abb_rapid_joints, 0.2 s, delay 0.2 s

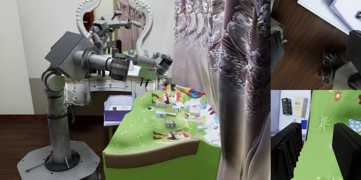R joints 28 61 32 -60 78 82 -5, 484 -37 222, -1 43 -90, 81 -52 -26, 34. L joints 3 61 -89 -111 -38 147 -42, 351 451 212, -1 0 -100, 3 -100 0, 72. Camera -655 -1512 852, 55 76 -34, 81 -58 0
T_ROB_R: MoveAbsJ [28.1,60.9,32.4,-60.3,77.5,82.0,-4.7], vmax, fine, tool0;
T_ROB_R: g_MoveTo 34.2;
T_ROB_L: MoveAbsJ [3.2,61.2,-89.1,-111.1,-38.4,146.8,-42.2], vmax, fine, tool0;
T_ROB_L: g_MoveTo 72.0;

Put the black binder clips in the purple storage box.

T_ROB_R: MoveAbsJ [26.9,61.4,31.2,-59.0,75.5,80.4,-6.7], vmax, fine, tool0;
T_ROB_R: g_MoveTo 52.5;
T_ROB_L: MoveAbsJ [3.0,61.5,-88.6,-111.1,-38.3,146.8,-42.5], vmax, fine, tool0;
